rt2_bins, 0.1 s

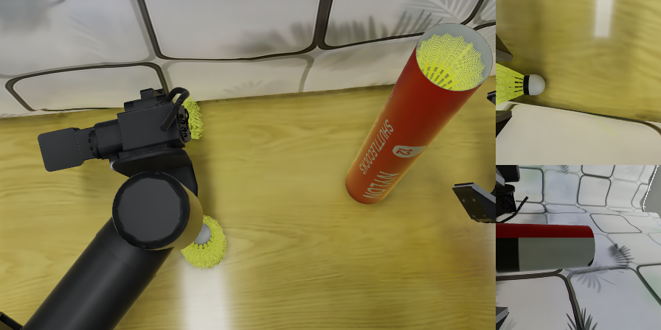R 345 -225 277, 47 77 43, 85 -52 0, 106. L 481 110 60, 43 -4 -90, 90 11 42, 51. Camera 152 27 844, 31 -4 -95, -11 -99 0

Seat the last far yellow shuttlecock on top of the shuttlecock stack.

0 128 128 128 128 128 128 1 129 128 125 128 128 128 136
